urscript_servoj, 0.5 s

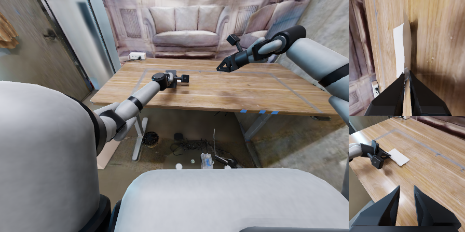R joints -50 56 -23 -103 58 52 -26, 629 -198 164, 60 51 -62, 65 -76 0, 29. L joints -39 14 -32 -84 -46 21 -47, 731 34 23, 72 -28 -64, -65 5 -75, 8. Torso joints 539. Base. Camera 62 55 387, 70 -3 -71, -2 -100 2
servoj([-0.8640, 0.9861, -0.4020, -1.8030, 1.0104, 0.9047, -0.4502]) # right
rq_move(172) # right
servoj([-0.6754, 0.2504, -0.5660, -1.4634, -0.8026, 0.3591, -0.8137]) # left
rq_move(231) # left
set_torso([0.539])
set_base([0.000, 0.000, 0.0000])

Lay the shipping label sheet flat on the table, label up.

rq_move(170) # right
servoj([-0.6849, 0.2535, -0.5694, -1.4634, -0.7927, 0.3663, -0.8369]) # left
rq_move(255) # left
set_base([0.000, 0.000, 0.0003])
